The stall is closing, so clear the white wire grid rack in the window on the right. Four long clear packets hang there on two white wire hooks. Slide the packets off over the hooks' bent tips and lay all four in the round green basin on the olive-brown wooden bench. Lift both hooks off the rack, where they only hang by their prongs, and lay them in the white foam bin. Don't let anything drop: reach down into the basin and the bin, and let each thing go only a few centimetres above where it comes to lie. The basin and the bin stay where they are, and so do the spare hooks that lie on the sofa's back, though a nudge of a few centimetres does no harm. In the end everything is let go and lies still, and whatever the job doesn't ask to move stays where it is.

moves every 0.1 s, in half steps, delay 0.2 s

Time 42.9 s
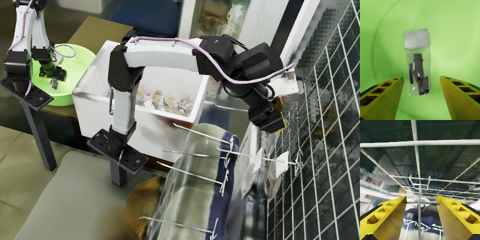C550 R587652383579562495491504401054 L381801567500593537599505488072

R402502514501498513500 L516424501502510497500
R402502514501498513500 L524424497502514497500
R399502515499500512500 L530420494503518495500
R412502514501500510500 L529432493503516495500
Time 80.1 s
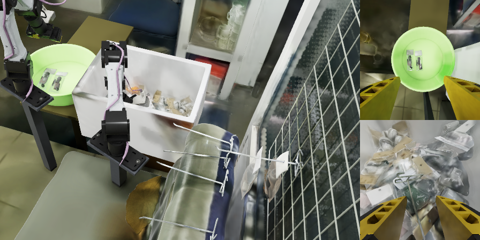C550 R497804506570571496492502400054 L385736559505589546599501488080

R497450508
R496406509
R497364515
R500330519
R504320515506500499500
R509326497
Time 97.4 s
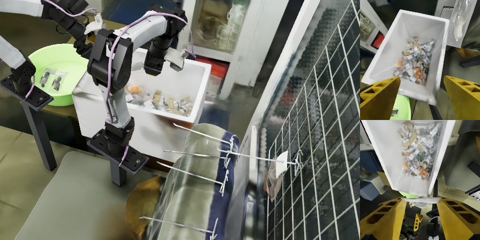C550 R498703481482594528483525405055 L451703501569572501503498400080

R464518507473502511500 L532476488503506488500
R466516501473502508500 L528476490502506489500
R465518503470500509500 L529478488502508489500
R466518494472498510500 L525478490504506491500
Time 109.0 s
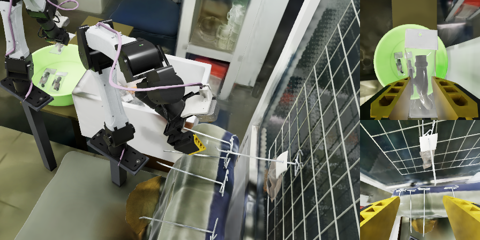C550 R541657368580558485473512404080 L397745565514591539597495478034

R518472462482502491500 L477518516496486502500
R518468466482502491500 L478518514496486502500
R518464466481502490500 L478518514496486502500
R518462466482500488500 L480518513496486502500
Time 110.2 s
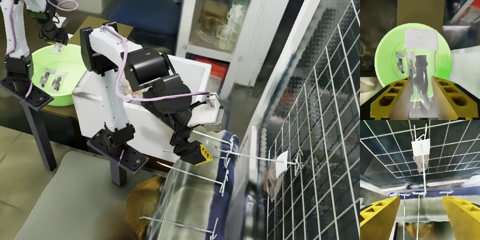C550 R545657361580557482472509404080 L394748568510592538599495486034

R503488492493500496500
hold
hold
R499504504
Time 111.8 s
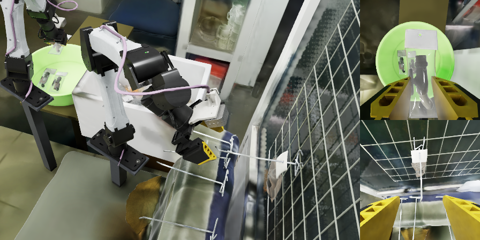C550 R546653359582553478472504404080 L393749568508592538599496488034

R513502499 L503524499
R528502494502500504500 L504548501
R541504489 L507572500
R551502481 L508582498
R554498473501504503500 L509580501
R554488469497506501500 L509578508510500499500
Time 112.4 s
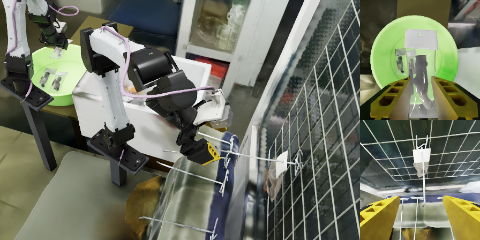C550 R549655360582555481474505404080 L393757568508593535599496488034

R557484468496506499500 L513576513510500499500
R557486468494506501500 L514576514510500499500
R559488469496506502500 L514574514510500499500
R559488469496506502500 L513570520512500501500
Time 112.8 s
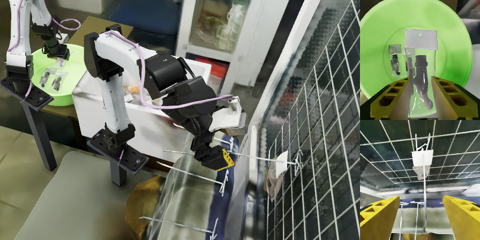C550 R557656358580557483475506403080 L394772566508594534599495489034

R559490469497506501500 L513568528513500499500
R558492471497506501500 L513570528513500499500
R558492471497506501500 L512572522513500499500
R559492472497506501500 L511574517510502499500
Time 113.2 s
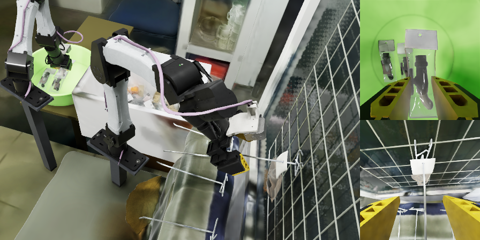C550 R565656356579559483475505403080 L395786566508594534599496489034

R555492474497506501500 L510570514510502499500
R549494477499506502500 L509560516509502501500
R540496479499506502500 L509546516507502500500
R534498482499506502500 L508536513507502500500
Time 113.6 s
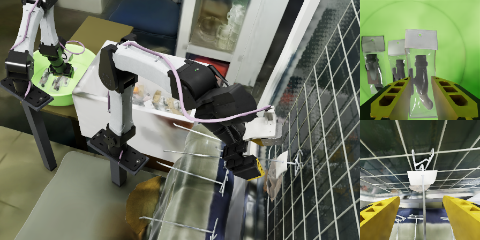C550 R573656353578560483475505403080 L395799566508593535599496489034

R530500484501506503500 L508530510506500499500
R526502486501506503500 L507528504
R525502488 L504526501
R519504489 L504518501
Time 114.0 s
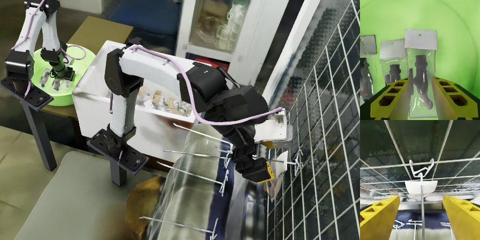C550 R578656351578560482475504403080 L395806568508593537599496489034

R519502489 L506514499
R523502487 L506514499
R528502487 L506516499
R528504487 L506516499
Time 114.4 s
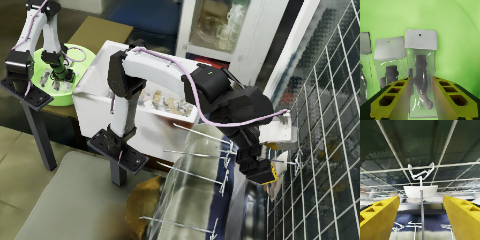C550 R580656351577561482474504403080 L395808568508593537599496489034

R521504490500504500495 L506514499502502501521
R516504491500504500495 L506512499502502501521
R511502491500504500490 L505510496502502501513
R513500492500504500490 L502508494
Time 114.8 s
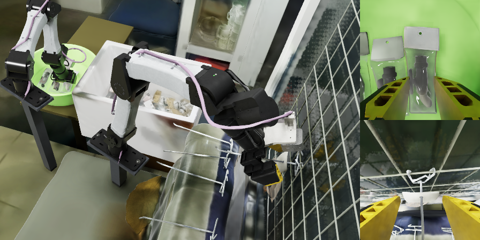C550 R582656350577561482474504403077 L396809568508592538599496489047

R513500492500504500490 L502508494
R511500491500504500490 L502508494
R510502492500504500490 L502506494
R506502494500502500490 L499506494
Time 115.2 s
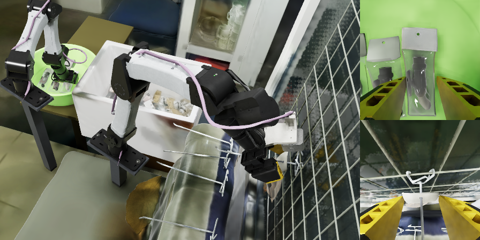C550 R582656350577561482474504404065 L396810569508592538599496488054

R503500495500502500490 L502506494
R501500496500502500490 L502504494
R501500496500502500495 L502504494
R499500497500500500495 L502504494
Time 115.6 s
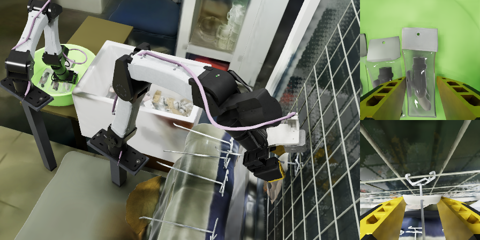C550 R583656350577561482473505404055 L396810569507592539599497488054

R499500497498500499495 L502504494
R499500497497500501505 L502504494
L499504494
L502504494
L502504494
L502504494
L502504494
L502504494
L502504494
L500504493
L500504493
L502504494
L502504494
R479504506 L502488494
R459506511 L502472494
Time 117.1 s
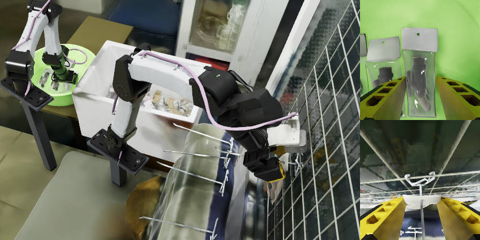C550 R583656349577561481473504404055 L396810569507592539599497488054

R439510520 L500452493
R421512525 L501432496
R415514527507500504500 L502410504
R417514527508498503500 L505398518
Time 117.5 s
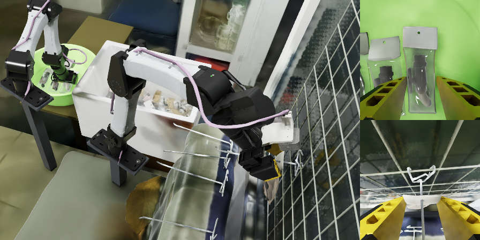C550 R580657350578559480473502404055 L396808566507592538599497488054

R417512527506498502500 L510388521507504497524
R418512530506498502500 L511388512507508497524
R417512531506498502500 L514394497505512496513
R417512531506498502500 L518396491502516497500
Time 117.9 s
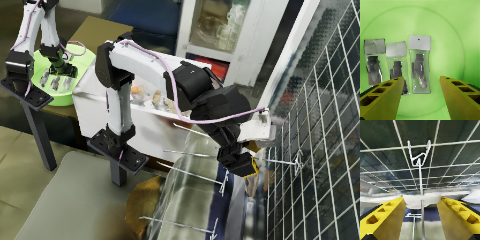C550 R569659353578560480473503404055 L396795567507592538599497488071

R417512531506498502500 L524398485503522495500
R419512532504498501500 L531398482506528494500
R427506533 L534398477507532493500
R435498533 L537400474506534494500
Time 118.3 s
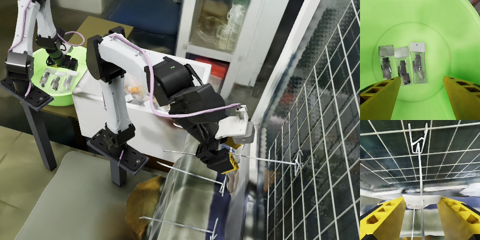C550 R557660355577560480472503404055 L397781565510591540598497483078

R443492532504496501500 L538400472509534494500
R445492533507496500500 L539400470509536494500
R440500547511494502500 L538404468507536493500
R436504561515492503500 L538406468506536494500
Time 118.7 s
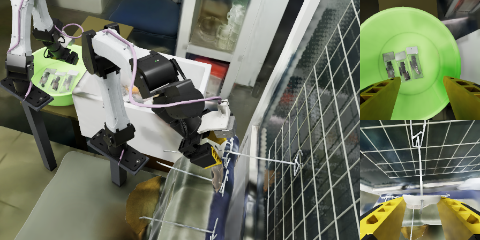C550 R548660358577560479472502404055 L401767561517589542595496469078

R445518583525490509500 L539406463506536494500
R459530602536486512500 L538408458504536493500
R478538620544478513500 L538410453504536493500
R484540626547476512500 L536412452502536494500
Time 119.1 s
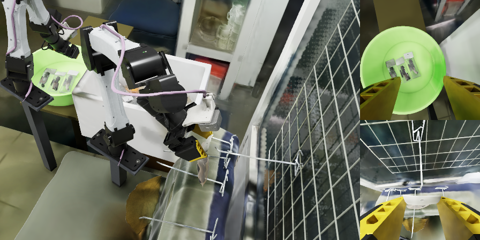C550 R540660362575562480471504404055 L406753558525586544589497455078

R483538630549478513500 L540414447502538494500
R480536631549480513500 L539416444502538494500
R477532629549482513500 L542414444503538492500
R475532625548484515500 L544412448504538493500
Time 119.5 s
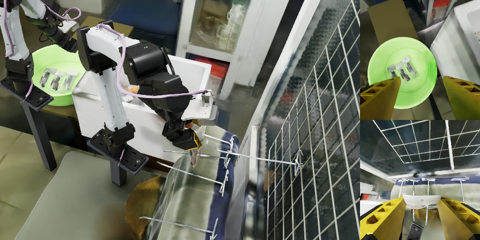C550 R538666376571571497479516404055 L410739553533584543582498442078

R473530624547486517500 L550412447506538492500
R472530623546488521500 L553412446507538490500
R468530620544490524500 L552420443505538489500
R466530617542492528500 L550424442504536491500
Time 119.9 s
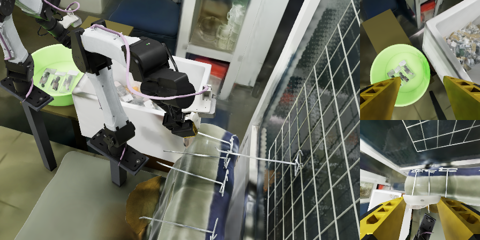C550 R536671392564576514486529405055 L415728546541582540571499430078

R460534611538494530500 L549430444504534491500
R458534607534496532500 L549434444505534489500
R454534602530498534500 L547440447505530489500
R454532599526500537500 L545444450505528489500
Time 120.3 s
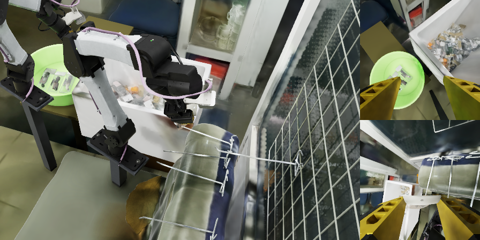C550 R534676409553579529491540409055 L421719539549580534559499419078

R453532593523502537500 L544446452505526489500
R452532591522504539500 L543446454505526489500
R450532587517506540500 L544448452505526489500
R452532583513506538500 L544450452505524489500
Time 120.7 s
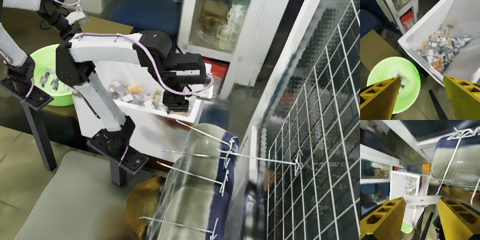C550 R529682425539583539491546412055 L427714532554579528548498413078

R451530581511506538500 L544454452506524487500
R454530577507508536500 L544454452504524486500
R455530576505508537500 L543454454504522486500
R455534576502508537500 L544454452504522486500
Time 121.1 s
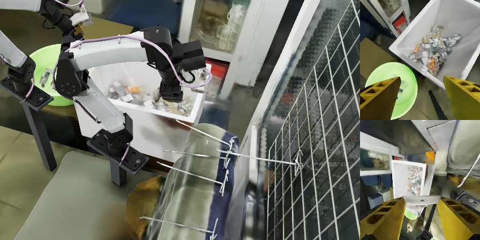C550 R522687439523587543489547412055 L433711525559578523538498407078

R454534573499510538500 L545454453504520486500
R454534570496508536500 L545456453503520485500
R452532569492508533500 L544458455503518485500
R450532568490508534500 L544458455503518485500
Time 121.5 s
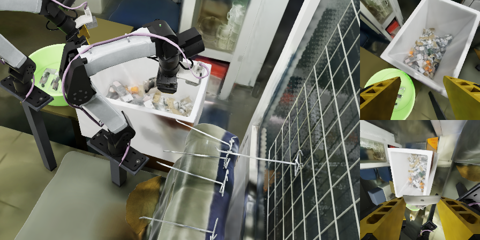C550 R516692452508590543486543411055 L438709518562577516527498404078

R447532566488508533500 L544456455504518483500
R448530564485508531500 L545454458506518484500
R446526563484506528500 L545452460507518483500
R448522564483506525500 L547452462507518483500
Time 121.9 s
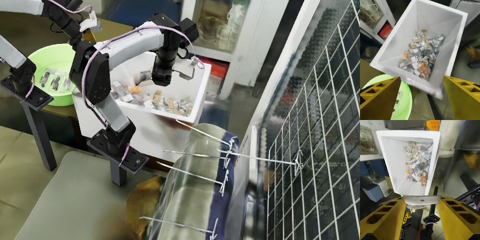C550 R508698464494593537484535408055 L444708511565576509518497402078

R449518562483506522500 L546452463507516483500
R447516561481506521500 L546452463507516483500
R444518559478504519500 L546454463506516484500
R444518556476504518500 L545456465506516484500
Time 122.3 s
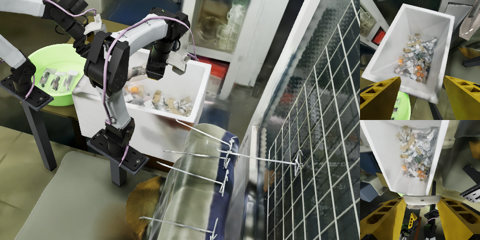C550 R501704476484595527483525405055 L449706504568574502507497400078

R457510532481506514500 L533462479504510486500
R461508522481506511500 L528464483504508486500
R463504516481506511500 L526464486504506486500
R462504518479504510500 L528464483504508486500
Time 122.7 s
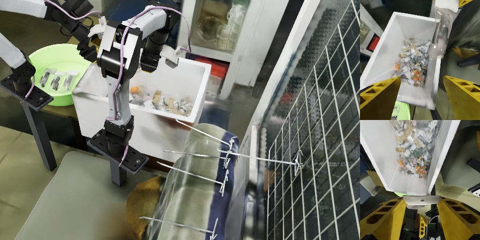C550 R494708486478596519485516402055 L454704498569572497499497400078

R461506508480502513500 L525464488505506489500
R466504497481504511500 L521464490505506489500
R469500492481504511500 L520464492505504489500
R471498493482504509500 L518466491505504489500
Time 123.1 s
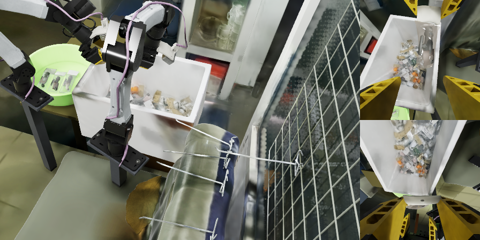C550 R491710492477596514486511402055 L457703496570571494495497400078

R472500491482504509500 L518468491503504488500
R473500487482504509500 L517468492503504488500
R473498487482502509500 L516466494503504488500
R473498487482502509500 L517466492503504488500
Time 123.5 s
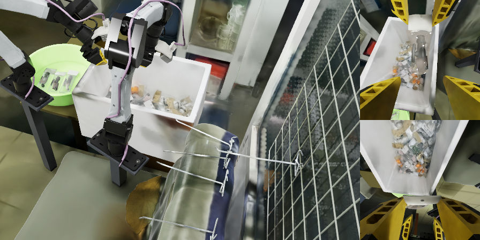C550 R489712495476596511486508401055 L458703494570571493493497400078

R475496483483502511500 L514466493503504488500
R478496478484504509500 L513466494505504489500
R481494475484504509500 L511468498505502489500
R481492475487504508500 L510468499505502489500
